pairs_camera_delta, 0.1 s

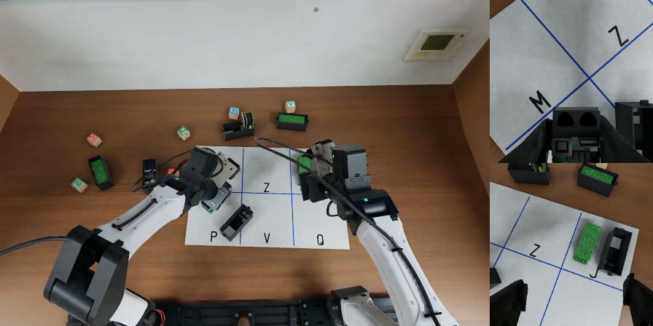R 178 29 780, -20 -20 96, 95 -26 14, 79. L -63 76 876, 34 7 94, 75 58 -31, 35. Camera 899, 0 -45 -89

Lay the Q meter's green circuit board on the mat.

R: position x=-7 y=+2 z=+0 rotation rx=-0.5 ry=-2.9 rz=+2.1 grip=+15 | L: position x=+9 y=-23 z=-27 rotation rx=-6.5 ry=+12.4 rz=-10.4 grip=-14
